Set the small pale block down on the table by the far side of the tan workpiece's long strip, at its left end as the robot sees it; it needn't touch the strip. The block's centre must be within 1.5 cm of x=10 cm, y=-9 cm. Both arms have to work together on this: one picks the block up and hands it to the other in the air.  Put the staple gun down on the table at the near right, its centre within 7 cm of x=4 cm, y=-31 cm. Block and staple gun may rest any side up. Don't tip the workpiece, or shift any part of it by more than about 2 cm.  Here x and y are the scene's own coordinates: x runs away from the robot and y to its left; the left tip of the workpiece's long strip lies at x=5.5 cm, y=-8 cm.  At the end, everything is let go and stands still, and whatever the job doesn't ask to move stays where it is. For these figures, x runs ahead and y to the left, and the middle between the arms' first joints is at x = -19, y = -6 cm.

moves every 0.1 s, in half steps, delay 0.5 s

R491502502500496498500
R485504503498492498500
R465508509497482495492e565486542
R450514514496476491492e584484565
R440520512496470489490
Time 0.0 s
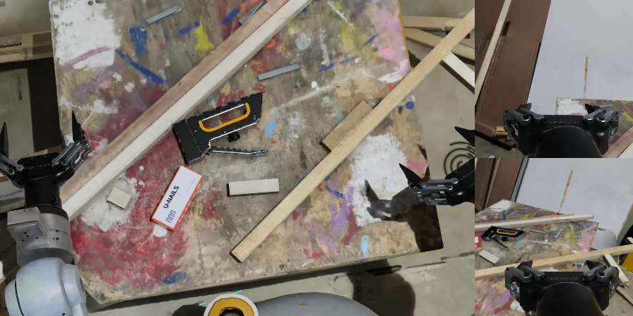C576 R573767322457561567583499555104e610723182 L425766335483529594598499518104e463758178

R435520515496468489494
R435520517495468487492
R435518519496468489494e570490621
R435518519496468489492e567480629
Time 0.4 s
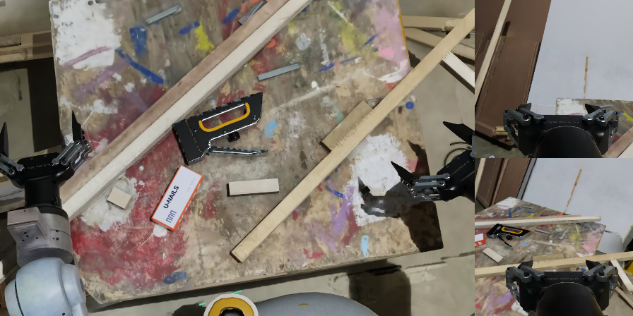C576 R568768324453563562578497563100e618723188 L425766335483529594598499518104e463758178

R439522518497468487495
R437518517496468489493
R437520517494468489495
R437518519497468487492e519464653
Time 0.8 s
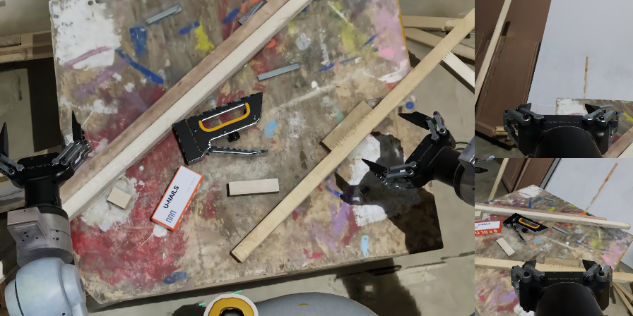C576 R555771327446569548561493579090e632722208 L425766335483529594598499518104e463758178

R438518522497468487494e507462651
R440518522497468487492
R438518524497468487495
R439516526497468487492
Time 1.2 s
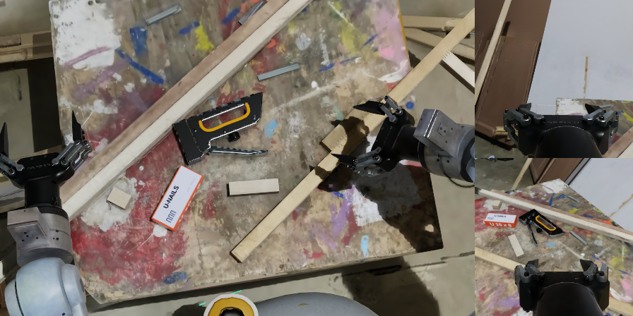C576 R541775330442575533540491591082e642719234 L425766335483529594598499518104e463758178

R441516526497470487495
R437516526499470487500
R435516525496468489500
R438514524496470489500
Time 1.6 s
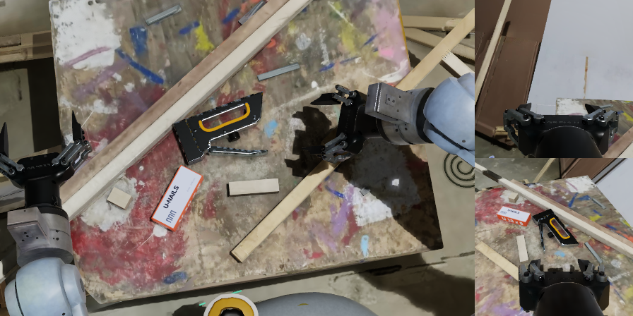C576 R527779333443580516516492598073e641715263 L425766335483529594598499518104e463758178

R450512524498476489500
R459510518497482493500
R470510516499486496500
R475508513499488496500
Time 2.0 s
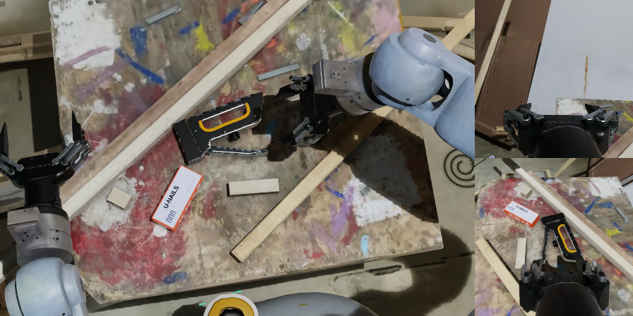C576 R515783336449586501492494600067e629716285 L425766335483529594598499518104e463758178

R480506508499490496500
R482504508499492496500
R486506507499492496500
R487504505500494498500
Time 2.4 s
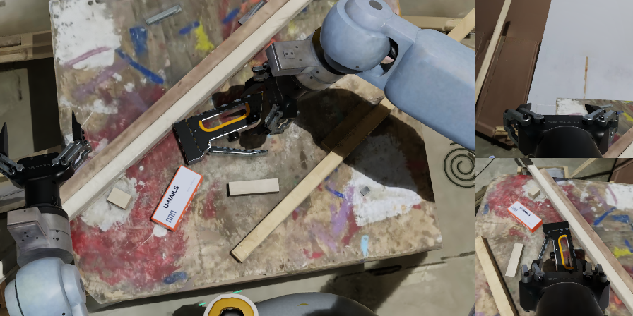C576 R505785339455589491475497597067e616719298 L425766335483529594598499518104e463758178

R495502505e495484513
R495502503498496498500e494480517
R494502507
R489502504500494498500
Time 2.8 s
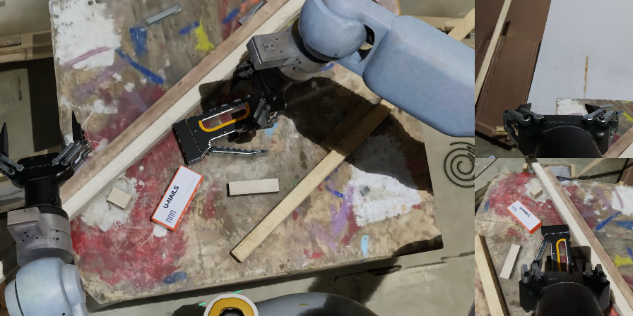C576 R501786341458590487468499595067e610719302 L425766335483529594598499518104e463758178

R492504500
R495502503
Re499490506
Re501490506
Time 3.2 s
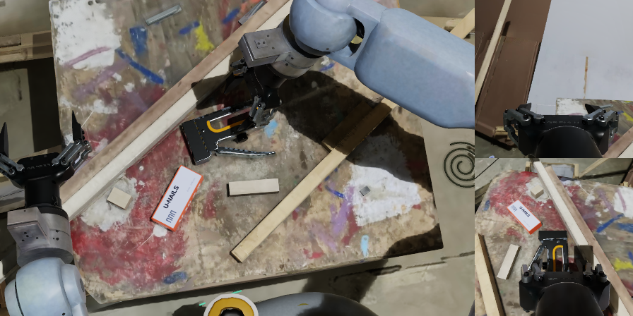C576 R499787341460590485465500594067e607717305 L425766335483529594598499518104e463758178

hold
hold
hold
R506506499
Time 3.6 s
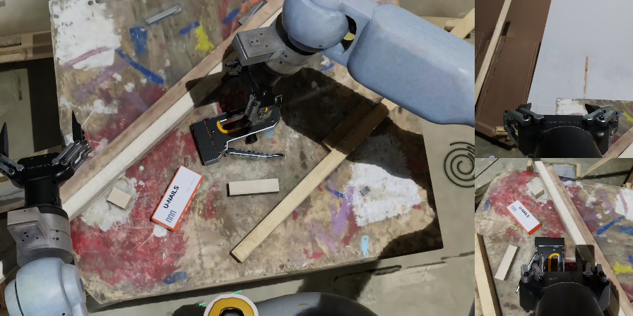C576 R497787341461591484463500593067e605716307 L425766335483529594598499518104e463758178

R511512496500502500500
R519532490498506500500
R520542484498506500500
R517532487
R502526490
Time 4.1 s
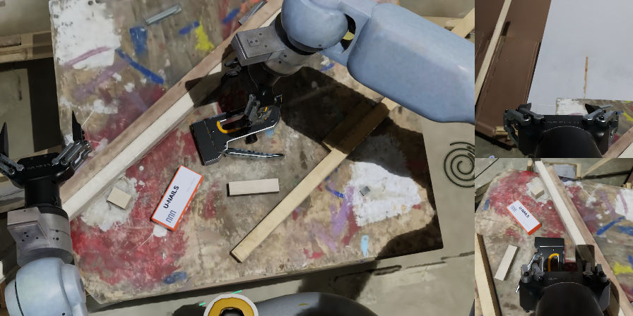C576 R498787342461591485463500593067e606715307 L425766335483529594598499518104e463758178

R493524492
R494528491500502500500
R497520493
R495516493
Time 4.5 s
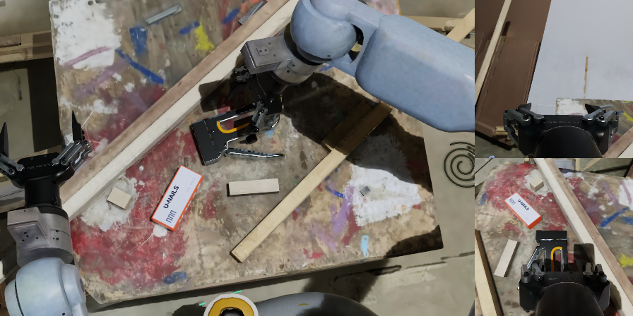C576 R501793341461591485466500594067e608717305 L425766335483529594598499518104e463758178

R495514497
R495516495
R497514495
R495510495
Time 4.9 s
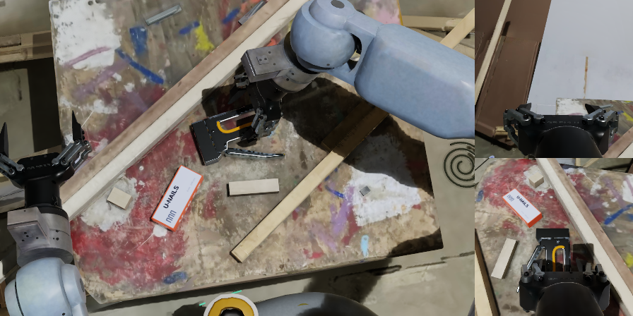C576 R501798340460591486467500594067e608719303 L425766335483529594598499518104e463758178

R495510495
R495512495
R499508496498500500460
R500502498498500500460
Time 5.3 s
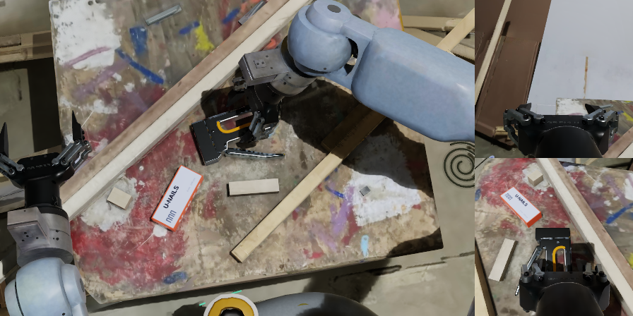C576 R500800339460591486467500594067e607720303 L425766335483529594598499518104e463758178

R500500498500500500460
R500500500500500500460
R500500500500500500460e501492504
R500500500500500500460
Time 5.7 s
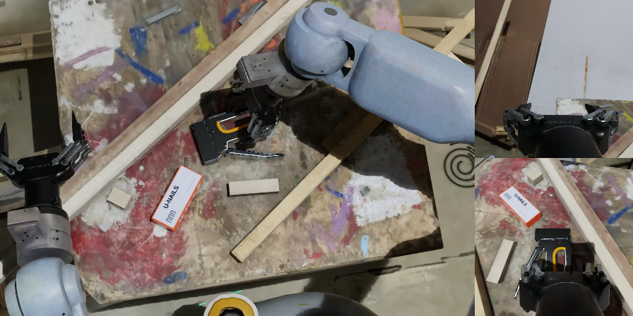C576 R499801339460591486467500594062e606721303 L425766335483529594598499518104e463758178

R500500498
hold
hold
R500492500
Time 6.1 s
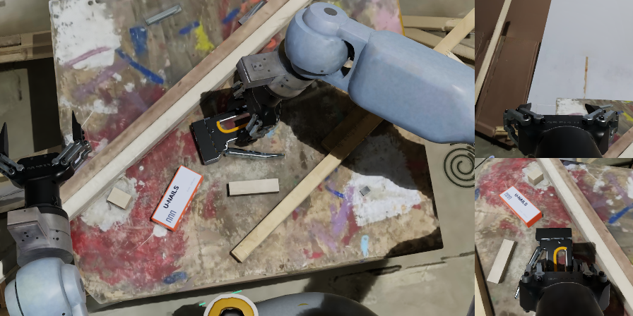C576 R499802339460591486467500594053e606721303 L425766335483529594598499518104e463758178

R500484500
R498462500 Le460492487
R496440499 Le448490485
R504430493502502502490 L504502499497506503495
R514432484 L509504498497510503495
R531452468502502502490 L509506494494518509492
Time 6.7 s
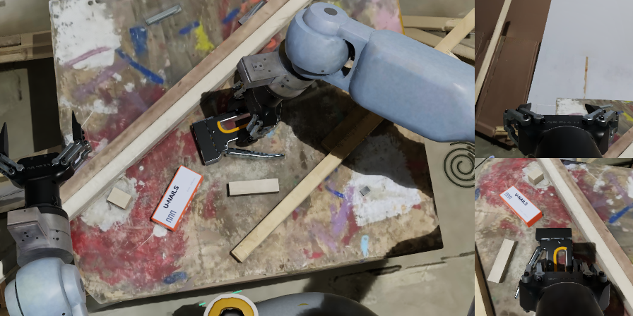C576 R500801339461591486467501595053e607719304 L425766335483529594598499518104e462758178

R537468459501502504490 L510508490491524512494e414472480
R547486453500504502490 L509512486488528516492e400462479
R545492450 L515514485488532518494
R545492452500502502490 L515514485486534517492
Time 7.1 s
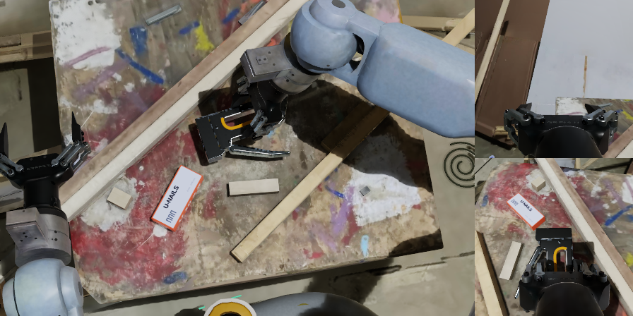C576 R502792337461591486469501595053e611716303 L425766335484530594599500516102e454756176

R545492452500504502490 L513514486486534517494
R545492452 L511512488488532518492
R547494451502502502490 L511514486488532516494
R547494453502504502490 L513514486488532516492
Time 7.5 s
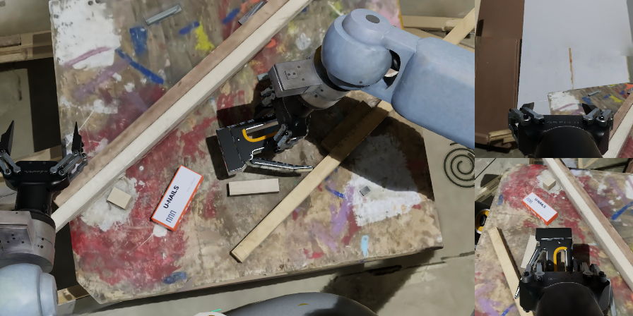C576 R512788330460591487471501596053e622712297 L427768332499535594599510498093e439751173

R547494451 L511514486488532518494
R545492450500502502490 L511514486488532518492e431450526
R545494450 L511514488486532517494e436452531
R547494453500502500490 L511514486486534517492
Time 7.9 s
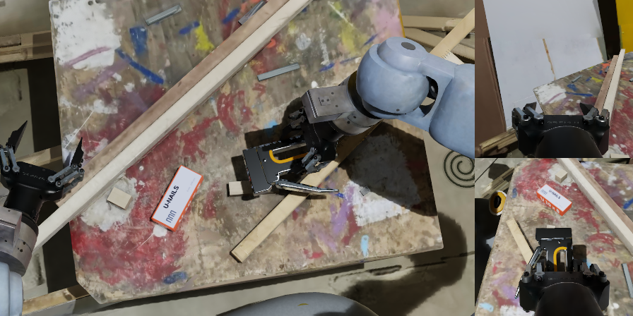C576 R522788321460591489474501597053e633706288 L431771329517544588594520472084e423742173

R547494451500504500490 L511512488488534518494
R547498453 L509514488488532518492
R548504449498502500490 L511512488488532516494
R538526455 L511512488488532516492
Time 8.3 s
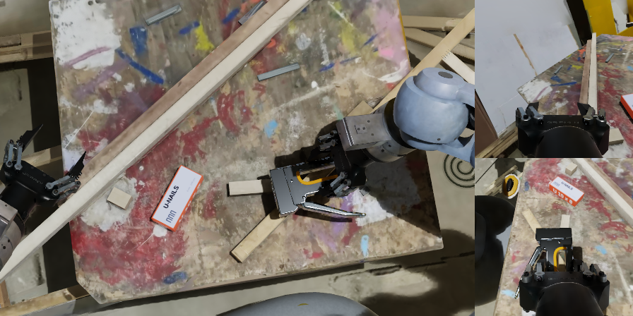C576 R533788311459591490477500597053e642695279 L434774326530555578582527449076e410733177

R531542462500502502490 L509512488488532518494
R517552477 L511510488488532518491
R511556488 L510510490488532516494
R497542497 L510510490488532516492
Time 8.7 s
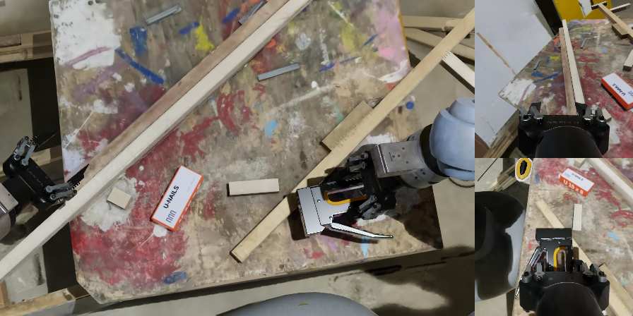C576 R544788303459591492480500598053e648681272 L437776322541566563562530428067e401726185

R498528498 L511512488488532516494
R498514500 L512510490488532516493
R496508499 L512510490488532516500
R494504499 L514510491488534516500
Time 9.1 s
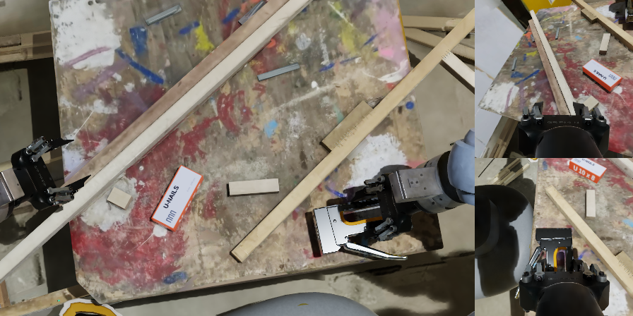C576 R550796297459591493482500598053e649676270 L440779319545576546539529413058e396723194

R497504497 L513512488488534518500e487472563
R498504498 L513510488488532516500e485462562
L509510486488532518500
L511512488488530516500
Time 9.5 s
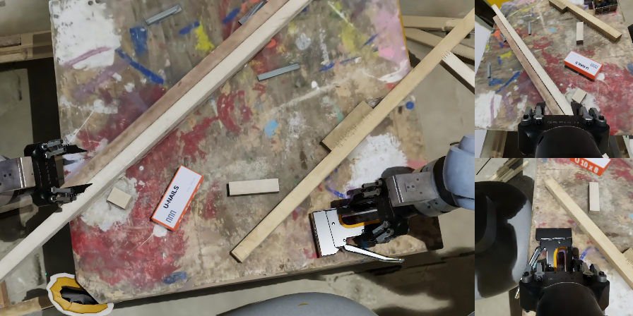C576 R550801297459591492482500598053e649680271 L442782316545585528514524404051e395721205

L512510490491528512500
L506508493492520510500e493464543
L505506495494516509500e488456538
L497506493494516511500
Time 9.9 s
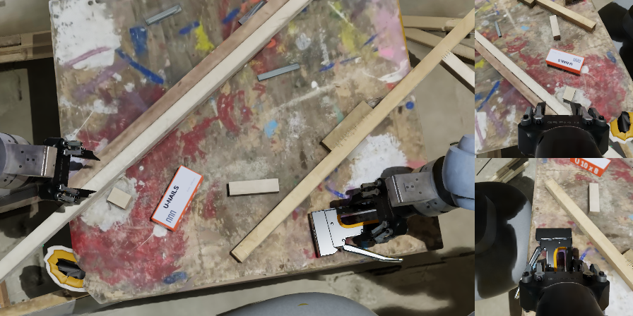C576 R550801297458591492482500598053e649681271 L445784312538592510488516402049e394718217

L502506492494516509500
L505506495494514507500e498472530
L503504497497510505500e492462527
L498504498496510507500
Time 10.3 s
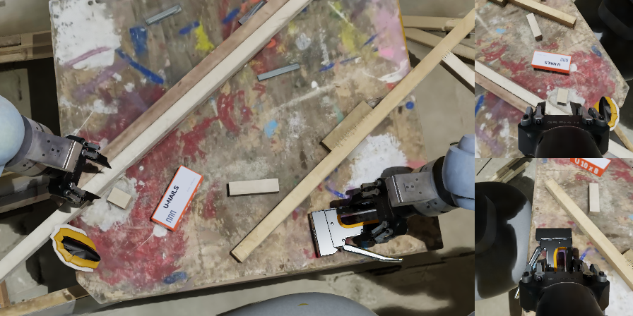C576 R550801297458591492482500598053e649681271 L447786310531595498470508405049e394714227

L498502498497506503500
Le499490506
Le496490501
L496500499
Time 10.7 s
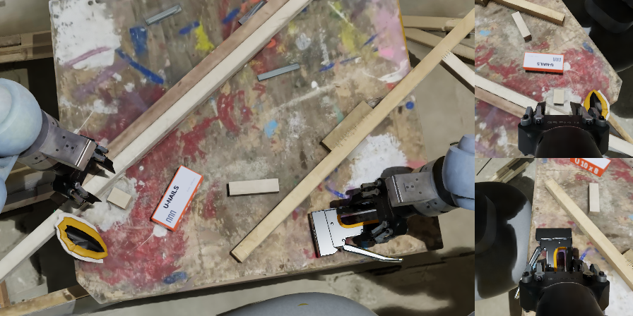C576 R550801297458591492482500598053e649681271 L448787309526596491460502408049e394710233

hold
hold
hold
hold
